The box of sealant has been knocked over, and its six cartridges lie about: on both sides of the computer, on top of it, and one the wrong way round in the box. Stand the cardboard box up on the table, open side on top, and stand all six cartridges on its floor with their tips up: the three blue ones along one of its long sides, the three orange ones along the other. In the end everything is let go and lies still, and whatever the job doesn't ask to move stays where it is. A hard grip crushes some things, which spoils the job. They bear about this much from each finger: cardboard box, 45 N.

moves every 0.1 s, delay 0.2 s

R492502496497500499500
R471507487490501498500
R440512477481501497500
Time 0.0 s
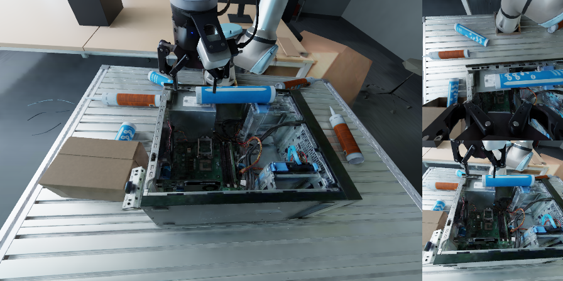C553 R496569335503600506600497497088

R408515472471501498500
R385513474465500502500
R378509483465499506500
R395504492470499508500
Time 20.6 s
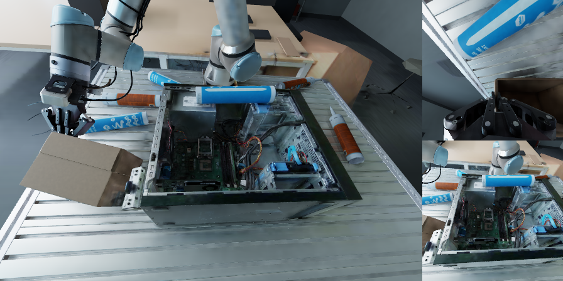C553 R412604312485575435597499477008

hold
hold
hold
hold
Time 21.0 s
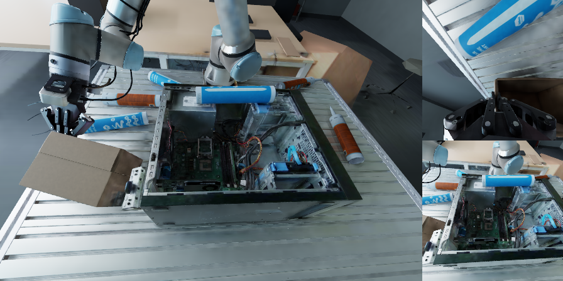C553 R412604312484575435597500477008

hold
R501496502505504498492
R502492503510508497492
R503488505515513495492
R504484506518516494492
R505482507520518493492
R506481507521519491492
R506481508522519490492
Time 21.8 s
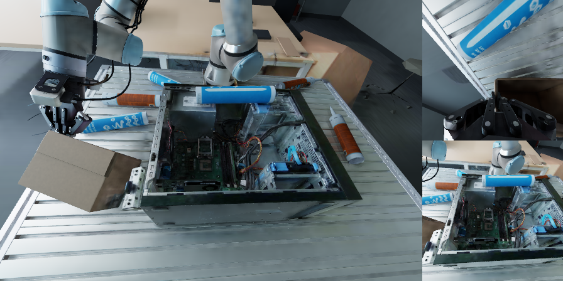C553 R412601313482583447594499466008

R507482508523520489492
R507483508523520488492
R507483509523521487492
R508484509522521486492
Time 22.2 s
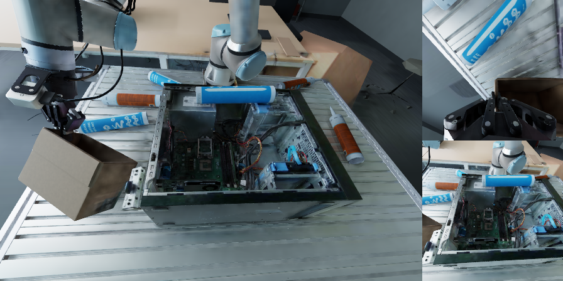C553 R414597315483593466587499451008

R508485509522521485492
R508488509521521484492
R508490508521521483492
R508492508520521482492
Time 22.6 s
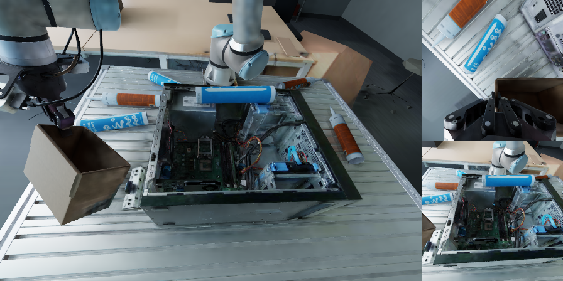C553 R415593317490599486577499437008

R509494508519521481492
R509496508518521480492
R509498508517521479492
R509499508516521478492
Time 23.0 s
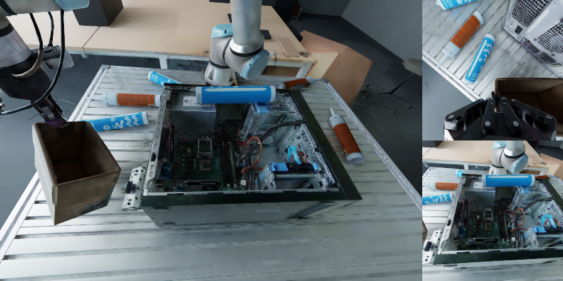C553 R417591319504600503565499424008

R509501508515521478492
R509501508514521477492
R509501507513521477492
R509502507512521477492
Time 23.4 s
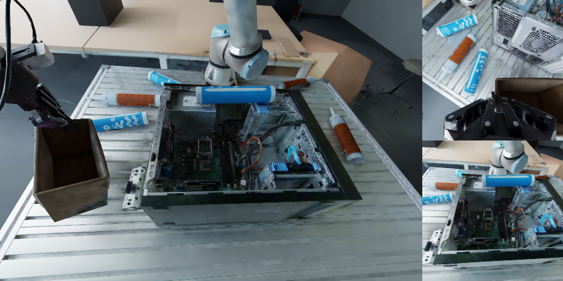C553 R420591320524596513550499414008

R509503507510522478492
R506506505507517483492
R504509504505512489492
R502510502503507494492
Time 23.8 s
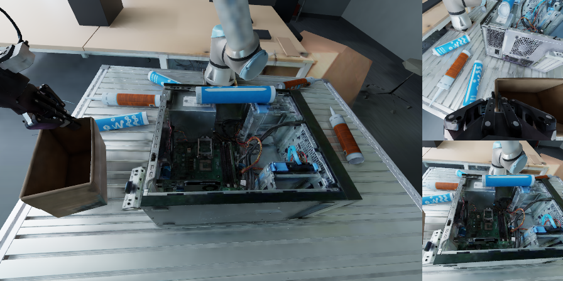C553 R422592322544589515534499406008

R501510502502504497492
R500509501
R500507501
R500506501500500499527
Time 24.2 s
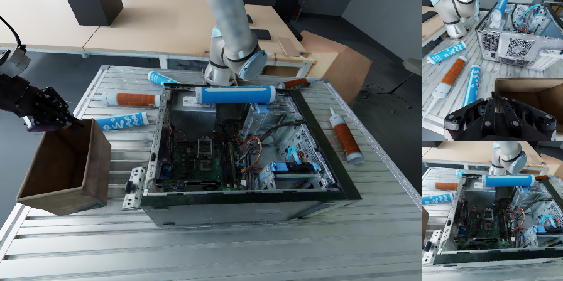C553 R422593322549586515529500404008

R500506501500500499527
R500504501500500499527
R500504501500500500527
R497498500501500500532
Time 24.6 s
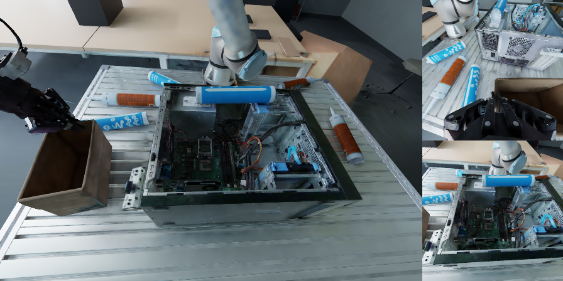C553 R422594322549586514529500404013

R494492499501500500516
R492487498501500500510
R489482498501500500510
R491485498500500500506
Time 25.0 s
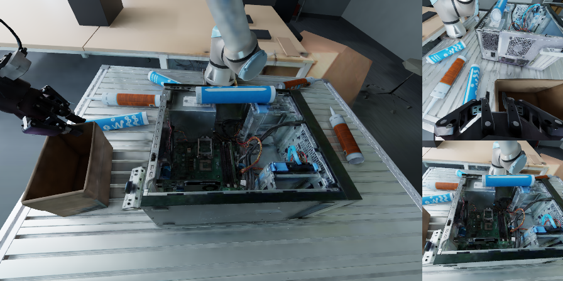C553 R421594322549586515529500404040

R490484498500500500531
R490483498500500500531
R489482497500500500531
R488480497500500500531
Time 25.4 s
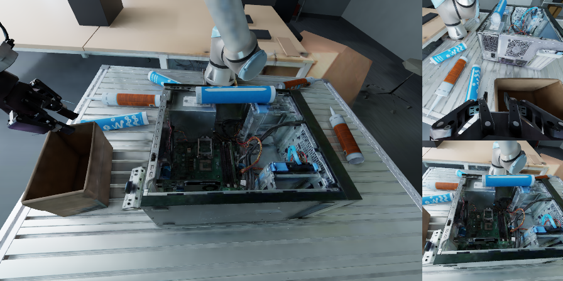C553 R419590321549586515529500404045

R490484498501500499523
R493489499501500499507
R496493500
R498497500
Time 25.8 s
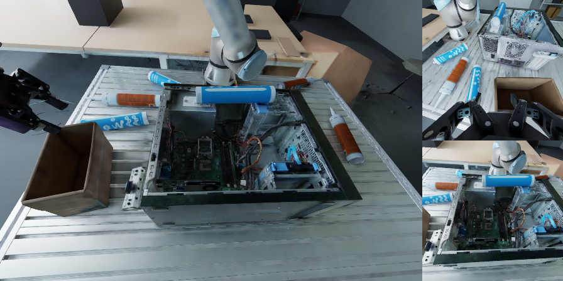C553 R417585321549586515529500404076

R499499500
hold
hold
hold
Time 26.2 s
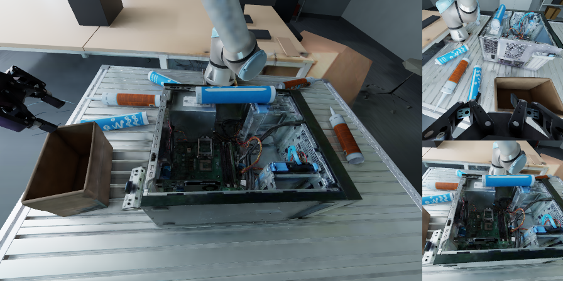C553 R416584321550586515529500404076

hold
hold
R499496529501500496500
R502488582504500488500
R506483607505499483500
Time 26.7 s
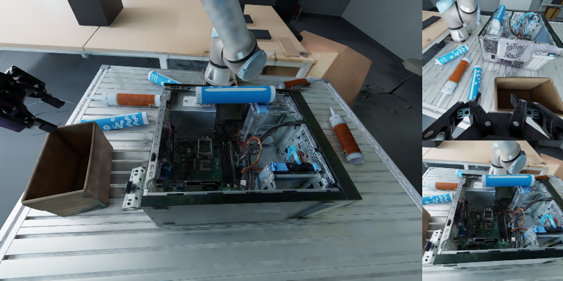C553 R416585321550585515529500404076

R507483595504499486500
R507487567502500489500
R505491538501500494500
R503495519
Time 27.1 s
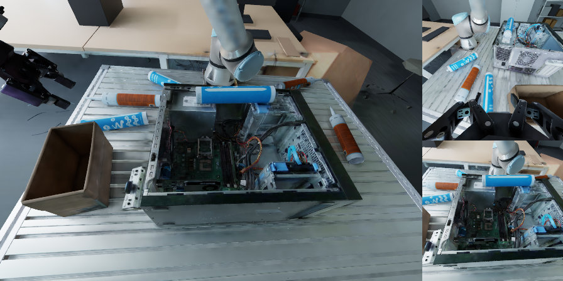C553 R417582343559578519529501404076

R502497509
R501498504
R501498502
hold
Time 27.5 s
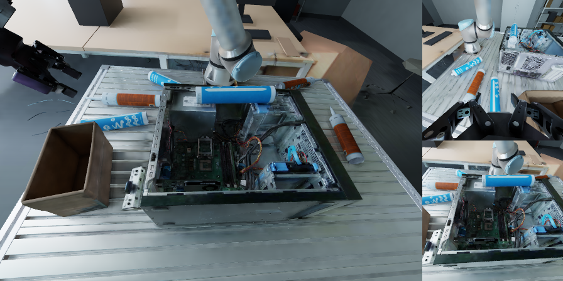C553 R417581348562576519529500404076

hold
hold
hold
hold
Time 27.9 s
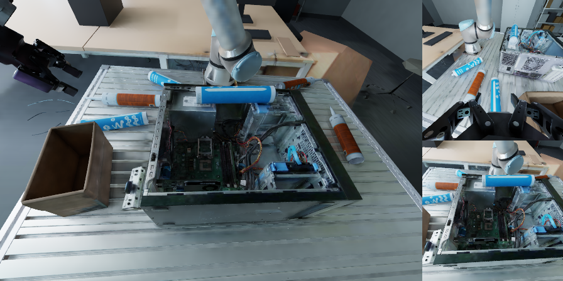C553 R418580348561577519529500404076

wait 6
R495527497
R490577493
R489602492
R492590494
R496565496
R499538499
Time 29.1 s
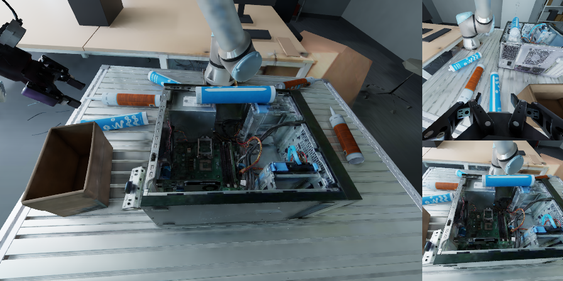C553 R415596346561577519529500404076

R500519500
R501509500
R501505501
R501502501
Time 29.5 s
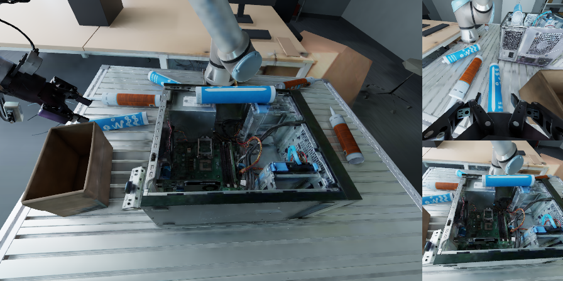C553 R414605346561577519529500404076

hold
hold
hold
hold
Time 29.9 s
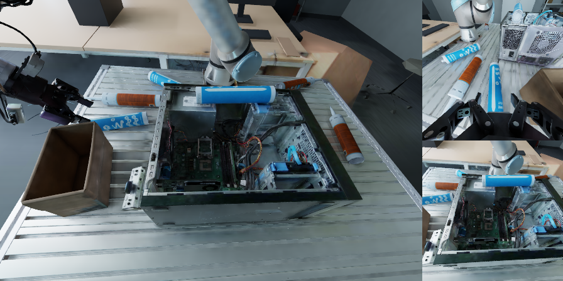C553 R415606346562577519529500404076

R500505500
R500511500
R499517500
R499516500
R499518500
R499519500
R499521500
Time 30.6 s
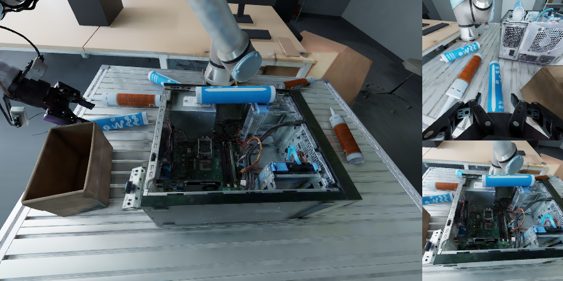C553 R415610346562577519529500404076

R499517500
R499519500
R499519500
R499520500
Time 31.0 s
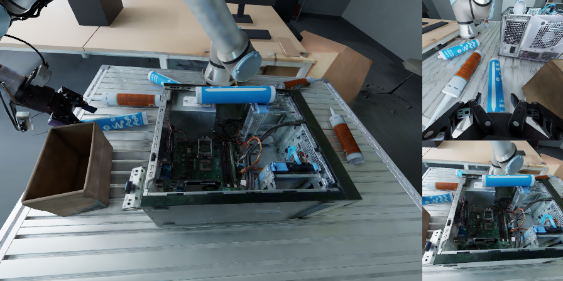C553 R415614346562577519529500404076

R499518500
R499515500500500500490
R499512500500500500490
R500508500500500500479
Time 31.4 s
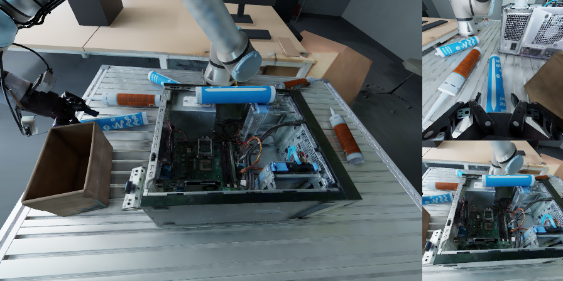C553 R415618346562576519529500404076

R500505500500500500479
R500502500500500500478
R499500500500500500483
R499499500500500500482
